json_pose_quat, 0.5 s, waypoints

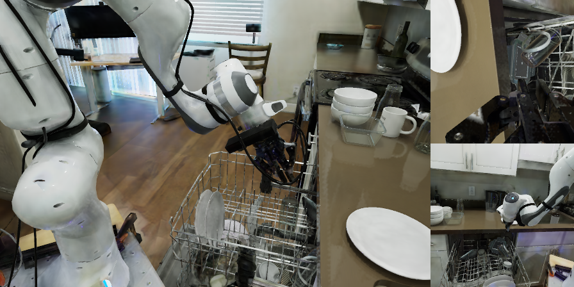R 489 -135 55, 23 -55 -81, -38 71 -59, 17. Camera -30 -507 493, 52 71 -48, 81 -59 1
{"arm": {"position": [0.489, -0.135, 0.055], "rotation": [0.051, -0.225, 0.923, -0.308], "gripper": 0.017}}

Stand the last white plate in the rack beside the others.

{"arm": {"position": [0.495, -0.241, 0.063], "rotation": [0.088, -0.174, 0.873, -0.448]}}
